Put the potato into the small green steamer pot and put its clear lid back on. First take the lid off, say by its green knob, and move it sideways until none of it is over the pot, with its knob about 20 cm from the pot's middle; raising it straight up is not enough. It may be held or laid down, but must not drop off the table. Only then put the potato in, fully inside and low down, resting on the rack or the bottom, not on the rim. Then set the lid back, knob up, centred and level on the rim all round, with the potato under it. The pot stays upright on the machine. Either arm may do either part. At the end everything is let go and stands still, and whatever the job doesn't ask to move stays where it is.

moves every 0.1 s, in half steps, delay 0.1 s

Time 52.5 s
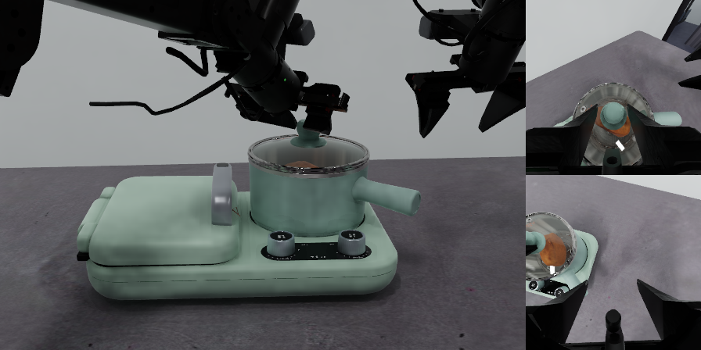C518 R563554442484589543594500534088 L519554450546564562580499440052

L478470470
L465446456500500500536
L456438443500500500536
L454450439498500502522
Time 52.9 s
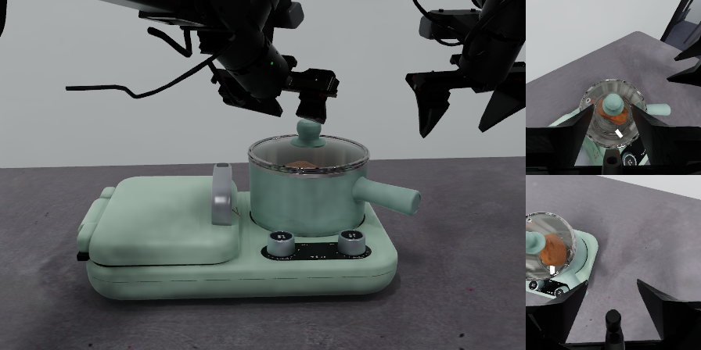C518 R563554442484589543594500534088 L514547443546564561580499440075

L456464441498500502505
L469484456
L478490470
L489498487
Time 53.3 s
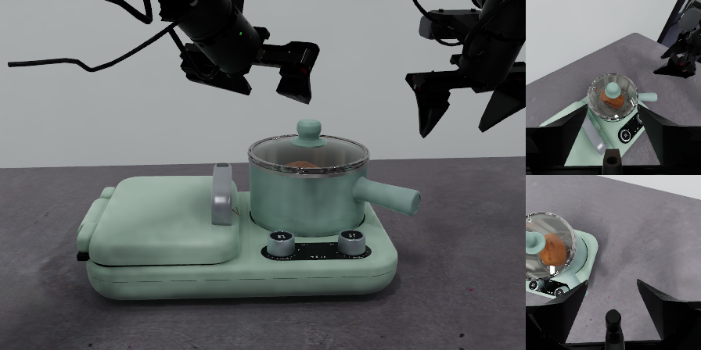C518 R563554442484589543594500534088 L507540434546564561580499440087

L494502496
L498502498
hold
hold
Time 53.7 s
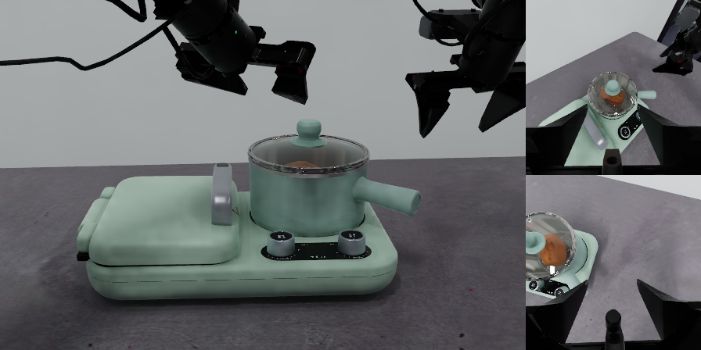C518 R563554442484589543594500534088 L506540432546565561580499440087

hold
hold
hold
hold
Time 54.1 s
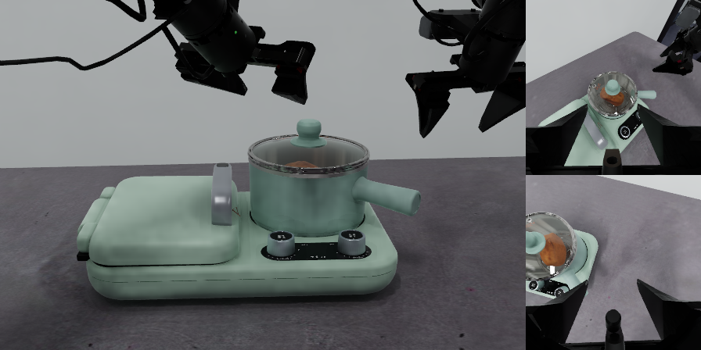C518 R563554442484589543594500534088 L506540432546565561580499440087

hold
hold
hold
hold
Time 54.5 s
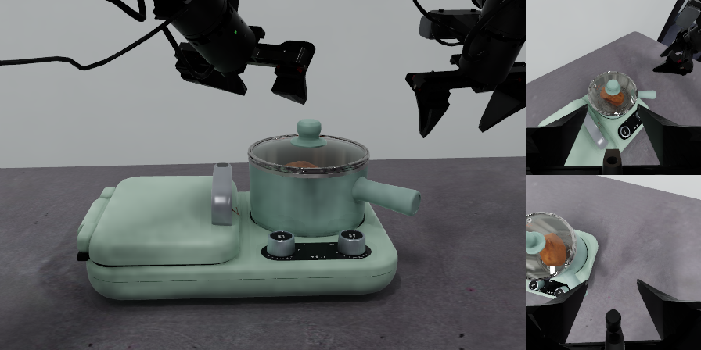C518 R563554442484589543594500534088 L506540432546565561580499440087

hold
hold
hold
hold
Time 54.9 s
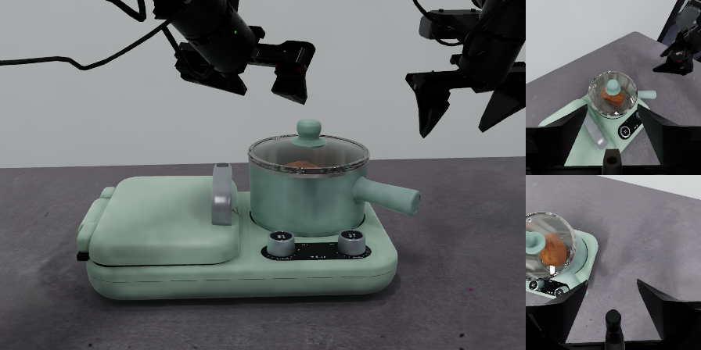C518 R563554442484589543594500534088 L506540432546565561580499440087

done
